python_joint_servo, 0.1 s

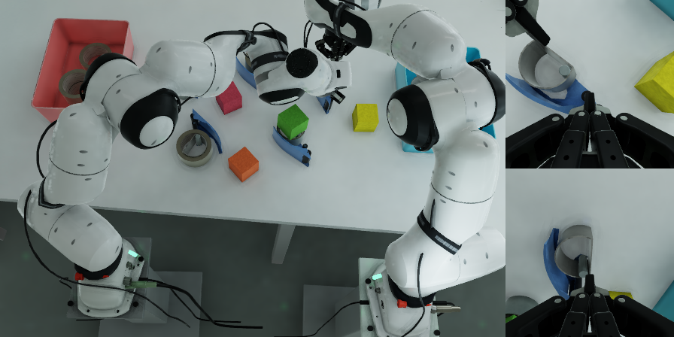R joints 14 29 6 -86 -5 102 10, 594 -193 102, -23 -10 -97, 23 -97 5, 0. L joints -36 33 -19 -100 38 159 -35, 511 -186 72, 38 -35 -86, -67 -75 1, 0. Camera -246 -4 1195, 40 2 -92, 8 -100 1
right.servo_j([0.250, 0.511, 0.099, -1.497, -0.080, 1.781, 0.169])
right.gripper.move(0.000)
left.servo_j([-0.623, 0.574, -0.327, -1.740, 0.658, 2.783, -0.619])
left.gripper.move(0.000)

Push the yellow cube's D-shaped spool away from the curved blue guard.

right.servo_j([0.246, 0.551, 0.110, -1.466, -0.034, 1.798, 0.196])
left.servo_j([-0.621, 0.579, -0.327, -1.747, 0.656, 2.779, -0.617])
